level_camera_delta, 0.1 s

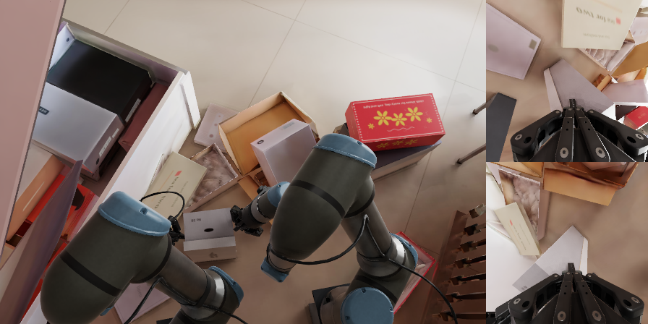R -18 1318 271, -42 90 -10, 74 28 -61, 0. L -205 1323 243, 52 85 12, 36 -34 87, 0. Camera 1579, 0 93 36, 100 0 0

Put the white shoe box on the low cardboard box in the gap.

R499498495500500500499 L503499495500500499500
